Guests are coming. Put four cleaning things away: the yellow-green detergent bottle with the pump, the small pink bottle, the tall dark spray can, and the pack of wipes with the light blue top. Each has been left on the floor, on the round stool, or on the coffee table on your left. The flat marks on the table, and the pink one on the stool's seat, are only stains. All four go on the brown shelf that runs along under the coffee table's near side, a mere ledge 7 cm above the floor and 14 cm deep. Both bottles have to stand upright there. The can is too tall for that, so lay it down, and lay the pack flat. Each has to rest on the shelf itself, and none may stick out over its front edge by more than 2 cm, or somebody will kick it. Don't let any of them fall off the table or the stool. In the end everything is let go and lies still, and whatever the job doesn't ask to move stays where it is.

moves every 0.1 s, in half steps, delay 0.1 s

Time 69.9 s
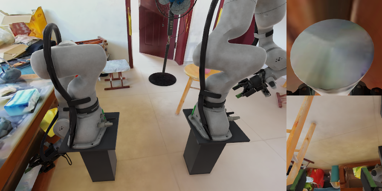C535 R653631444440577520471503404091e617487431 L340702346432531434534594509052e387575440

R517498489495498504500 L532508469495496488490
R513500489495498504500 L531506471495496488490
R513498489495498504500 L531508476493498487490
R513500489494498503500 L533508477494500486490
R514498491494496503500 L533508477494500486490
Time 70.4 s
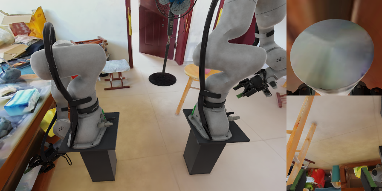C535 R653631444440577521471503404091e617487431 L340702345432531433533594510052e384574438

R514498491495496504500 L532508474493500487490
R514498491495496504500 L532508474493498487490
R513500489495498504500 L532508474493498487490
R513500489494498503500 L532508474493498487490
R513500489494498503500 L532508474493498487490
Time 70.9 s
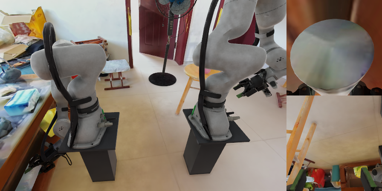C535 R653631444440577521471503404091e617487431 L340702345432531433534594510052e383574438

R512500490495498504500 L532508474493498487490
R512500490495496504500 L529506475495498488490
R512500490496496503500 L522504480496500491490
R515500490496496503500 L511502488
R515498490496496503500 L505500496
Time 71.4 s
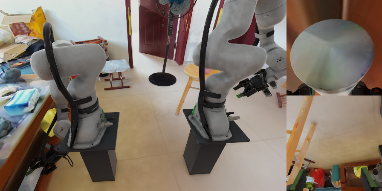C535 R653631444439577520471502404091e617488431 L344703342435533432538592508052e382574437

R515500490496496503500
R515500490496496503500
R513500489496496503500
R513500489496496503500
R513500489496496503500
R513500489496496503500
R513500489496496503500
R511500492
R509500496
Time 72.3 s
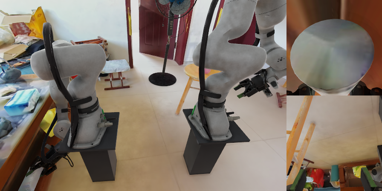C535 R654631443439577519472502404091e618488431 L344703342435533432539592507052e382574436

R505500498
hold
hold
hold
hold
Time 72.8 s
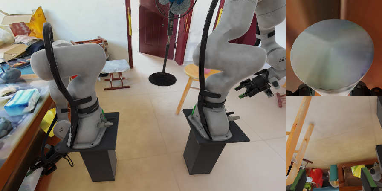C535 R655631442438577518472500404091e618489432 L344703342435533432539592507052e382574436

hold
L499496502500500500526
L499494502500500500526
L503490506500500500526
L508486511500500500517e480476491
L528482533502498501507e482464500
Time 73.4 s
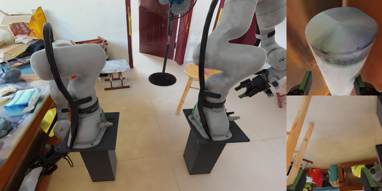C535 R655631442438576518472500404091e618489432 L344702342434532432539592506074e382573437

L550484556
L558486562505496498500
L562482567505494498500
L566478569503492499500e504450518
L561476564503492499500e508454520
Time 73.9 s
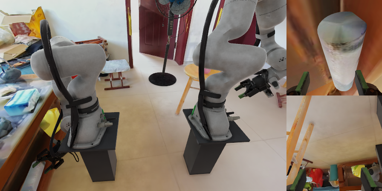C535 R655631442438576518472500404091e618489432 L352698352433532434539592506078e382567440

L557472571506492501500
L553468575510492503500
L550464581512490504500
L543460586517490507500
L537456588520488509500
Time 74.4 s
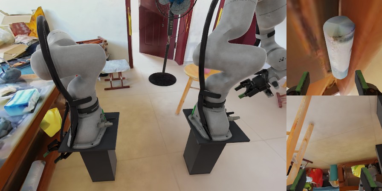C535 R655631442438576518472500404091e618489432 L362693365433534434538592510078e385557443

L532452589523486512500
L525462568521486511500
L525462568521486511500
L526462570524486510500
L530458579527486512500
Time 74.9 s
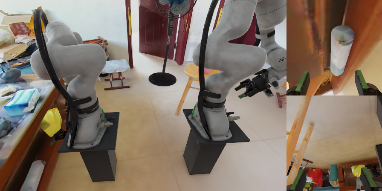C535 R655631442438576518472500404091e618489432 L365685379434538435532592520078e387545446

L525466568523488512500
L528452587527486514500
L533442605533484515500
L533420622539480516500
L529400629543478516500
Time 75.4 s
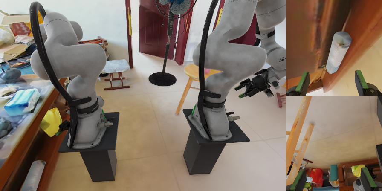C535 R655631443438576518472500404091e618489432 L370677394435542437525590535078e391530445

L517378618544474514500e548326455
L508362604545472513500e551312434
L499352583547472509500
L496346568547470505500
L492342554549470501500
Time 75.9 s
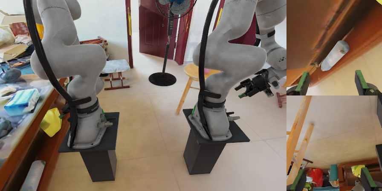C535 R655631443438576518472500404091e618489432 L370654411438550439511582556078e398503435

L487340545548470498500
L484338543548470496500
L481336544548470496500
L477336549549472497500
L473336551551474498500
